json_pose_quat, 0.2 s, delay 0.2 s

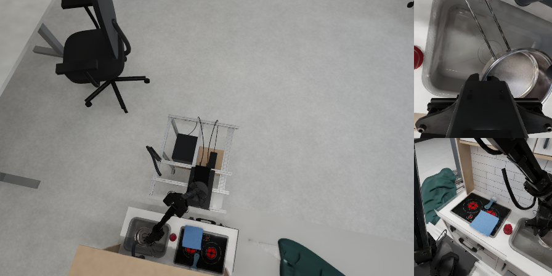R 266 -204 137, 5 -19 -98, 28 -94 20, 9. Camera 110 68 1434, -32 -6 -94, -17 99 0
{"arm": {"position": [0.266, -0.204, 0.137], "rotation": [0.098, 0.985, 0.141, 0.012], "gripper": 0.009}}

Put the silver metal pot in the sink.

{"arm": {"position": [0.258, -0.248, 0.092], "rotation": [0.100, 0.982, 0.159, 0.010], "gripper": 0.000}}
